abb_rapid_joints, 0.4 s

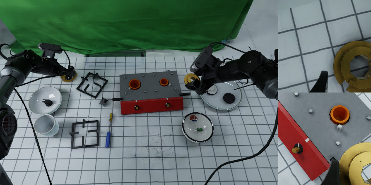R joints 4 109 -82 29 43 -70, 447 -173 138, 35 43 -83, 83 -56 6, 60. L joints 10 126 -98 -15 40 31, 534 345 56, 46 -11 -88, -22 -97 0, 88. Camera 89 18 676, 49 1 -87, 1 -100 0
T_ROB_R: MoveAbsJ [4.1,109.0,-82.3,29.2,43.0,-70.4], vmax, fine, tool0;
T_ROB_R: g_MoveTo 59.7;
T_ROB_L: MoveAbsJ [9.8,125.9,-97.8,-14.5,40.1,31.5], vmax, fine, tool0;
T_ROB_L: g_MoveTo 87.8;

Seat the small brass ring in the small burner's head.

T_ROB_R: MoveAbsJ [13.2,132.0,-116.9,22.4,59.3,-64.3], vmax, fine, tool0;
T_ROB_R: g_MoveTo 19.2;
T_ROB_L: g_MoveTo 88.4;
